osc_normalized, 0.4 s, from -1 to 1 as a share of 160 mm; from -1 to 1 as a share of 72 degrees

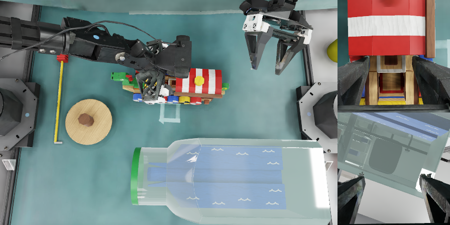R 88 -223 180, -88 18 -44, -2 -93 -36, 60. L 82 -4 74, -3 -51 -86, -100 5 0, 46. Camera -126 4 667, 21 -1 -98, 1 -100 1

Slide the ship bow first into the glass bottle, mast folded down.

[0.000, 0.000, 0.000, 0.000, 0.000, 0.000, -0.85, 0.005, 0.000, 0.001, 0.000, 0.000, 0.000, -0.42]
